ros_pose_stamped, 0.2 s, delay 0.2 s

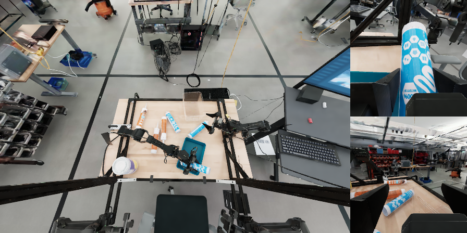R 62 -222 220, 40 91 11, 92 -40 2, 80. L -276 -163 98, -47 -83 -30, -88 42 21, 47. Camera -296 -1 1031, 42 1 -91, 1 -100 -1
right_pose: {position: {x: 0.0619, y: -0.2221, z: 0.2203}, orientation: {x: -0.556, y: -0.370, z: -0.626, w: 0.402}}
right_gripper: {position: 0.0798}
left_pose: {position: {x: -0.2758, y: -0.1632, z: 0.0976}, orientation: {x: 0.482, y: -0.648, z: 0.240, w: 0.539}}
left_gripper: {position: 0.0471}

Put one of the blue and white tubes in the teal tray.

left_pose: {position: {x: -0.2760, y: -0.1638, z: 0.0777}, orientation: {x: 0.481, y: -0.644, z: 0.243, w: 0.542}}
left_gripper: {position: 0.0604}
